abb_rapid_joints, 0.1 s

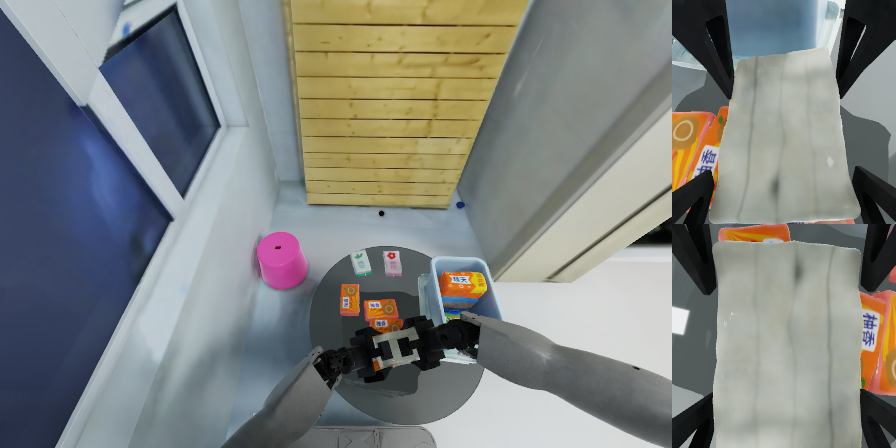R joints -23 -54 72 99 9 -14 35, 372 -150 91, 8 43 -90, 96 22 20, 89. L joints -8 22 -39 -92 -17 5 31, 355 -70 95, 29 -77 -56, -96 -22 -19, 89. Torso joints -429. Base. Camera 157 60 942, 62 1 -78, 1 -100 -1
T_ROB_R: MoveAbsJ [-23.1,-54.0,72.4,98.6,8.6,-14.0,35.4], vmax, fine, tool0;
T_ROB_R: g_MoveTo 88.6;
T_ROB_L: MoveAbsJ [-8.2,22.0,-38.9,-91.9,-16.9,4.9,31.2], vmax, fine, tool0;
T_ROB_L: g_MoveTo 89.1;
Set_torso [-428.9];
Set_base [0.0,0.0,0.0];

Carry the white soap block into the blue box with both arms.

T_ROB_R: MoveAbsJ [-24.7,-52.5,72.6,96.4,6.0,-14.5,41.7], vmax, fine, tool0;
T_ROB_R: g_MoveTo 89.7;
T_ROB_L: MoveAbsJ [-7.3,21.3,-38.3,-90.4,-12.8,7.0,35.8], vmax, fine, tool0;
